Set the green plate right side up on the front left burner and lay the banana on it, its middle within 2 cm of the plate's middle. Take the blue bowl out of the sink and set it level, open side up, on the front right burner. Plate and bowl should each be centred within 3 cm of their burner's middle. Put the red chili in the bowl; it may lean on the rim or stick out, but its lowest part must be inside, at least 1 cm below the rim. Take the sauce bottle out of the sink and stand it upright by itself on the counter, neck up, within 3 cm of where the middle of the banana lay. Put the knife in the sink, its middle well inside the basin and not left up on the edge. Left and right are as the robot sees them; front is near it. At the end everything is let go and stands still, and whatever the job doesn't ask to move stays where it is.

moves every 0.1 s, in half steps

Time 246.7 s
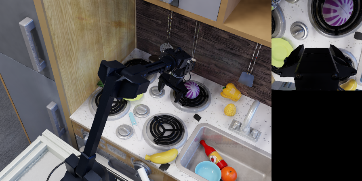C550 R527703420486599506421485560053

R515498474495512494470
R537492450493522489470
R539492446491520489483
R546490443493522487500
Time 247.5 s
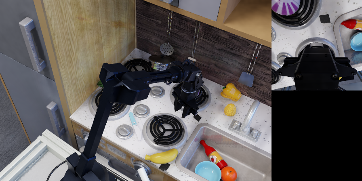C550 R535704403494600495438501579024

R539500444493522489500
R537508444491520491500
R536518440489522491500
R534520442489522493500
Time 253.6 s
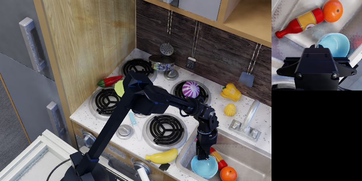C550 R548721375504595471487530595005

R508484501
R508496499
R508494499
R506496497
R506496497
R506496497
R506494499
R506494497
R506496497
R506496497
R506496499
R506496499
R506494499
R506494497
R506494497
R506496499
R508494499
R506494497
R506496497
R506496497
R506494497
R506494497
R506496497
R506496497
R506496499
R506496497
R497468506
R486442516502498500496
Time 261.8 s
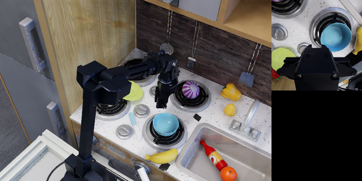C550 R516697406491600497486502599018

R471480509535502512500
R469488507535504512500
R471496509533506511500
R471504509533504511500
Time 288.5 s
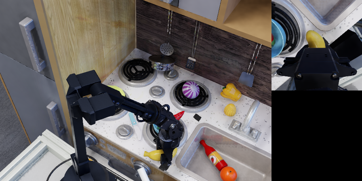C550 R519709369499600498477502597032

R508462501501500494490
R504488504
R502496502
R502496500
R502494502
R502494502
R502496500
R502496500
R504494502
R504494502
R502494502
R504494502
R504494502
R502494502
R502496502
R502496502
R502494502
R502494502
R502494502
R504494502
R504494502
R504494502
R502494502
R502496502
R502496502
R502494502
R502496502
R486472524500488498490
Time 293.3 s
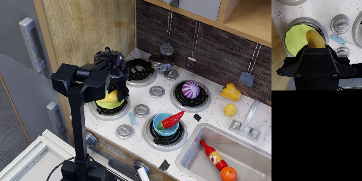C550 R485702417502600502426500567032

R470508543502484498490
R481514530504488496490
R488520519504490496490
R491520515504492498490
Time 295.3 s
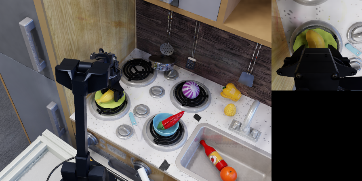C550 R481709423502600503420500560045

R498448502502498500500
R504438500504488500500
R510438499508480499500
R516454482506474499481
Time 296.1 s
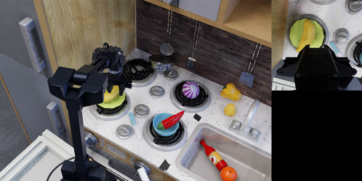C550 R486696416502600507403500525027

R534496462508470499500
R534502462508470497500
R533506465506472497500
R531512467506472497500
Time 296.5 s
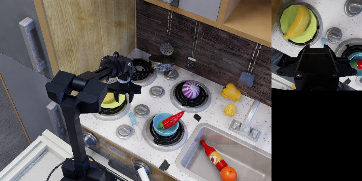C550 R493697409500599511400500500027

R531518467508472497500
R525528469504472498500
R520530478502476500500
R512528483500484500500
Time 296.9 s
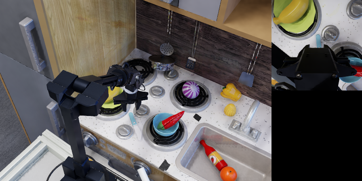C550 R497701406499599515402502479027

R507526489502490500500
R503526494502492502500
R502524496500496502500
R502520496500496500500
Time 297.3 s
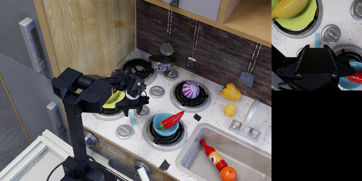C550 R498705405498599516404503473027

R502518496
R500518496498496502500
R502516496
R502506498500498500500
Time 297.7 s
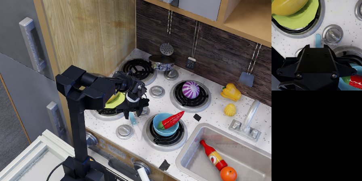C550 R498709405497599516405502469027

R500498500
hold
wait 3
R498528502
R492558505500498500500
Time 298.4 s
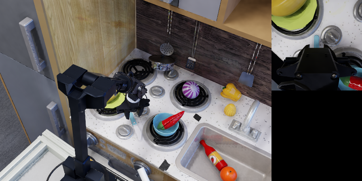C550 R499711405498598518405504469027

R490550501
R492534497
R494524503
R494518501500498500472
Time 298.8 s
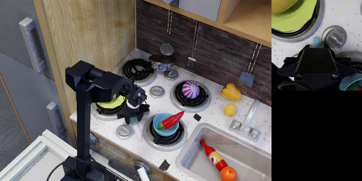C550 R499717406499598518405504470020

R494512499498500500472
R491512495496498502486
R491510495496498502487
R492510497496500502487
R491510495
R494480499
R496448500498498500490
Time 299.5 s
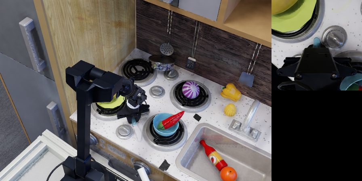C550 R498716405497599516405502470013

R500430504
R503426508504498496490
R503456508
R501486506
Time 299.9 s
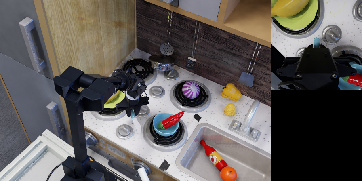C550 R498707405498599516405502470013

R500498504
hold
hold
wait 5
R510466495500498500490
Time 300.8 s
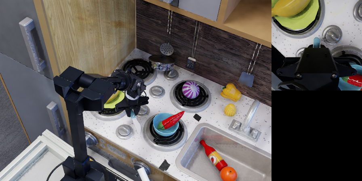C550 R498706405497599515405502468013

R521432488500496500490
R546422477
R567428463504498500490
R572460456
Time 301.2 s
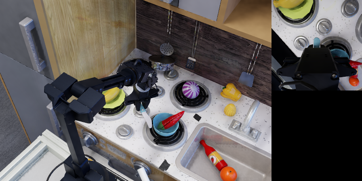C550 R507693400497599515407503463013

R570486459502502502490
R564498459498502504490
R564506459498502504490
R562516459498500504490
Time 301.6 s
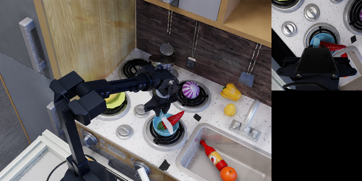C550 R520691393498599516408504460013

R562522457
R562524459500502502490
R563530463
R561534466502502500490
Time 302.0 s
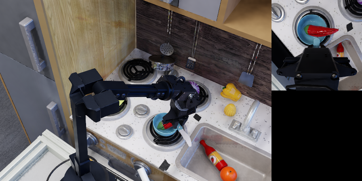C550 R531696386497599514409503458013

R540524476
R540528476502502502490
R548538473
R555548464500502500490
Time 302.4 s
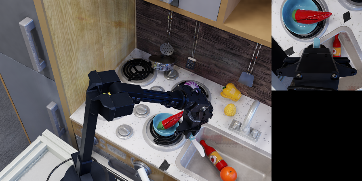C550 R538700382497599515410503456013

R549554467
R545560471500500502490
R541564472500498502490
R532568477
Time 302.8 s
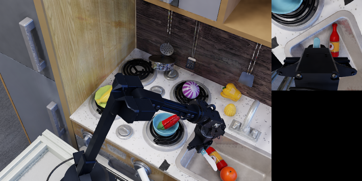C550 R548713376497599514411503454013

R522572482500500502490
R515562486
R509556491
R507552493
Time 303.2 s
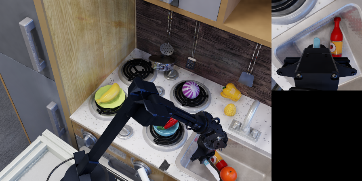C550 R551724375496599513412503452013

R503544494
R502536496
R502530498
R502528498502500502490
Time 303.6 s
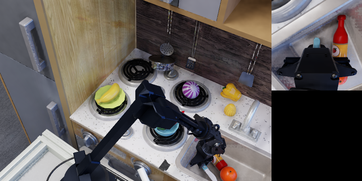C550 R551730375495599513412502452013

R502522498
R500522498
R502518500
R504514500
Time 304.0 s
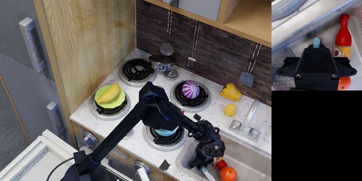C550 R551734375495599513412502452013

R506514499504502498490
R502508500502502500514
R496504496498504502510
R495502494500502502507
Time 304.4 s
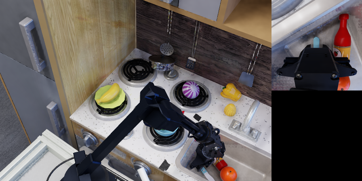C550 R551734375496599514412503452022

R498502496
R498504496
R500502496
R498502496
R498504496
R498502496
R498502496
R498504496
R498502496
R498502496
R498502496
R498502496
R498502496
R498504496
R498504496
R498504496
R498502496
R496504496
R498502496
R498502496
R498502496
R498502496
R498502496
R498504496
R493482489498502504500
R490460481497504506500
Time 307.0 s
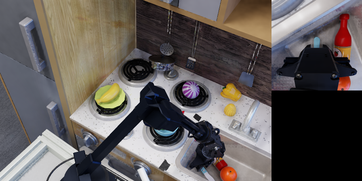C550 R551733375495599513412502452022

R497452486498502496500
R507446491498502482500
R506446499497502472523
R505446508499500466523
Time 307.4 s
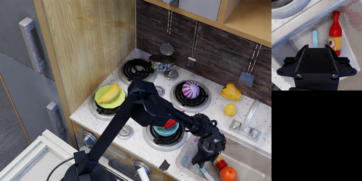C550 R553723373508599511412512453038

R506452521499500466512
R511462533497500466500
R511500531497498470500
R509528525498498476500
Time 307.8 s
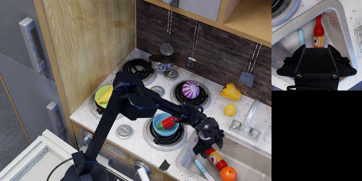C550 R557716379534594509418534454044

R501536514497500486500
R497538508497498494500
R496538504498498496500
R496534500498498496500
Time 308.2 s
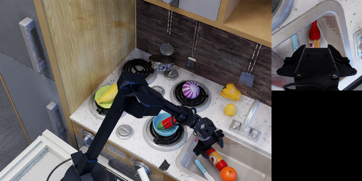C550 R558721381542590508422541453044

R494528501498498498500
R494526499498500498500
R496524498
R494522499498498500500
